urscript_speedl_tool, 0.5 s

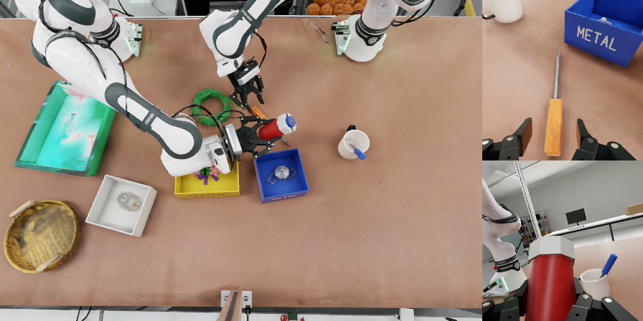R 95 821 383, 94 1 34, 33 23 -92, 53. L 42 977 553, 46 72 -52, -75 0 -66, 56. Camera 1039, -1 95 32, 100 1 0

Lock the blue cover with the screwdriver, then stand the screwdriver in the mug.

speedl(in_tool([0.000, 0.000, 0.000, 0.00, 0.00, 0.00]), a=5) # right
rq_move(218) # right
speedl(in_tool([0.000, -0.005, 0.028, 0.00, 0.00, 0.00]), a=5) # left
rq_move(94) # left
